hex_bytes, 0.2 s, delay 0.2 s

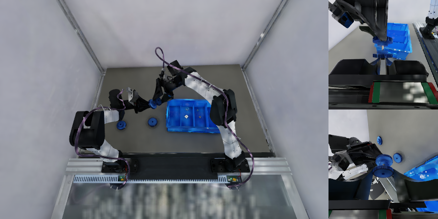R -66 684 446, -79 60 -13, 57 80 17, 61. L -119 712 429, 98 6 18, 18 1 -98, 12. Camera 855, -4 87 48, 100 4 0

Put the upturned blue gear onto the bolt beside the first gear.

800803809800800800C0C8007FE7FC800800800FFF
